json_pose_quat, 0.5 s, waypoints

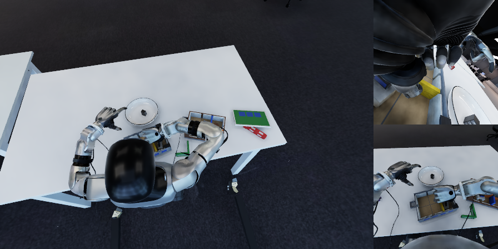R 255 -3 55, 50 16 -85, 31 -95 0, 25, tips -12 -78 133, -12 -116 131, 0 -81 80, 14 -82 76, 29 -85 72. L 341 127 120, 29 -43 -85, 80 -37 46, 84, tips -17 39 136, -20 145 128, 0 80 79, 14 84 74, 31 84 74. Camera -142 -125 831, 50 -6 -87, -14 -99 0
{"right": {"position": [0.255, -0.003, 0.055], "rotation": [0.044, -0.951, -0.150, -0.267], "gripper": 0.025, "thumb": [-0.012, -0.078, 0.133], "index": [-0.012, -0.116, 0.131], "middle": [0.000, -0.081, 0.080], "ring": [0.014, -0.082, 0.076], "little": [0.029, -0.085, 0.072]}, "left": {"position": [0.341, 0.127, 0.120], "rotation": [0.269, 0.829, 0.490, 0.018], "gripper": 0.084, "thumb": [-0.017, 0.039, 0.136], "index": [-0.020, 0.145, 0.128], "middle": [0.000, 0.080, 0.079], "ring": [0.014, 0.084, 0.074], "little": [0.031, 0.084, 0.074]}}

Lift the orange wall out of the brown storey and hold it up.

{"right": {"position": [0.256, -0.032, 0.091], "rotation": [0.026, -0.967, -0.028, -0.254], "gripper": 0.018, "thumb": [-0.011, -0.080, 0.132], "index": [-0.011, -0.113, 0.131]}, "left": {"position": [0.341, 0.128, 0.119], "rotation": [0.269, 0.829, 0.491, 0.018], "gripper": 0.087, "thumb": [-0.016, 0.040, 0.136]}}
